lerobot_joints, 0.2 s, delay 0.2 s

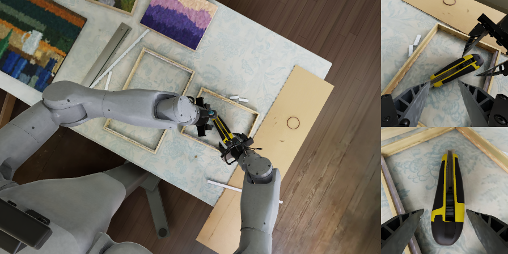R joints -33 -18 -4 -78 46 2 42, 398 -320 20, 26 51 -82, 88 -48 -1, 65. L joints 35 -89 -14 -72 -70 55 16, 429 -219 89, 25 -49 -83, -84 -54 6, 44. Camera 323 -180 960, 5 2 -100, 48 -87 0
{"right_j1.pos": -32.9, "right_j2.pos": -17.8, "right_j3.pos": -4.2, "right_j4.pos": -77.5, "right_j5.pos": 45.6, "right_j6.pos": 2.4, "right_j7.pos": 41.7, "right_grip.pos": 79, "left_j1.pos": 35.1, "left_j2.pos": -88.9, "left_j3.pos": -14.0, "left_j4.pos": -72.4, "left_j5.pos": -69.5, "left_j6.pos": 55.2, "left_j7.pos": 15.9, "left_grip.pos": 54}

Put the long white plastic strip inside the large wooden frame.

{"right_j1.pos": -25.4, "right_j2.pos": -12.0, "right_j3.pos": -2.6, "right_j4.pos": -84.5, "right_j5.pos": 35.4, "right_j6.pos": 6.9, "right_j7.pos": 51.4, "right_grip.pos": 42, "left_j1.pos": 37.5, "left_j2.pos": -79.6, "left_j3.pos": -17.7, "left_j4.pos": -82.3, "left_j5.pos": -80.5, "left_j6.pos": 58.6, "left_j7.pos": 27.2, "left_grip.pos": 78}
